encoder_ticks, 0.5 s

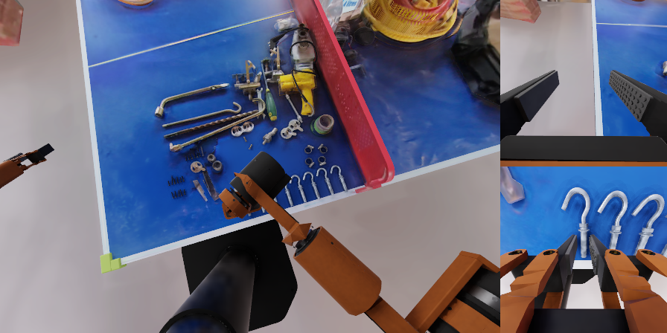R joints 101 -91 -120 -75 5 84 29, 222 -134 18, 1 1 -100, 0 -100 -1, 19. L joints -79 -90 104 -101 16 46 -21, 534 384 147, 71 0 -71, 2 -100 2, 72. Torso joints 120. Base. Camera 194 -172 651, 23 -1 -97, -28 -96 -5
3199,1015,679,1198,2106,3007,2382,19,1154,1025,3231,904,2228,2573,1810,72,120,0,0,2048

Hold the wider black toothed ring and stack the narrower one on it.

3196,1016,685,1125,2103,3076,2382,39,1154,1025,3231,904,2228,2573,1810,72,120,0,0,2048
